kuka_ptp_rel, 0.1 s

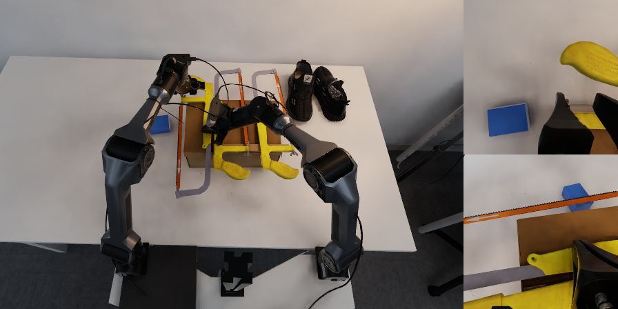R joints 34 116 -93 56 47 -82, 372 95 146, 10 75 -65, 99 -12 1, 0. L joints -21 121 -116 11 61 -20, 526 173 159, 48 2 -88, 2 -100 -1, 38. Camera -105 16 886, 46 -1 -89, 2 -100 2

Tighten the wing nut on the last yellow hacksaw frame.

L: PTP_REL {A1 0.11, A2 -0.02, A3 0.33, A4 -0.03, A5 -0.30, A6 0.06}
L: GRIP(39.0)
